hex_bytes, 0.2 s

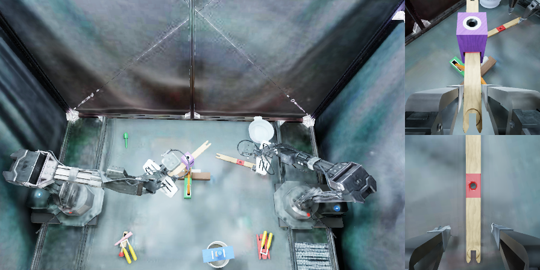R 277 1185 430, -26 96 8, 29 0 96, 47. L -77 1012 322, 46 76 46, 70 2 -72, 21. Camera 1228, 3 90 43, 100 -3 0

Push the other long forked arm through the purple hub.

7F980C8098008008003C4800800800800800800FFF
